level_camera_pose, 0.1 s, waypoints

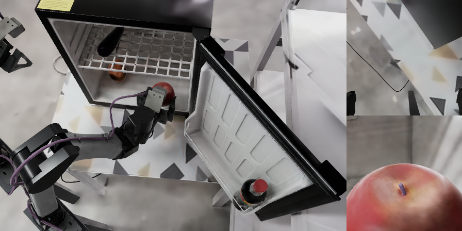R -36 790 462, 38 21 90, 92 2 -39, 79. L -469 643 517, 30 88 37, 76 1 -65, 90. Camera 960, 0 90 44, 100 0 0
R491697366538521590592502461079 L383661379530588537576501435090

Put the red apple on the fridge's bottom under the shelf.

R496710376538520590592502460039
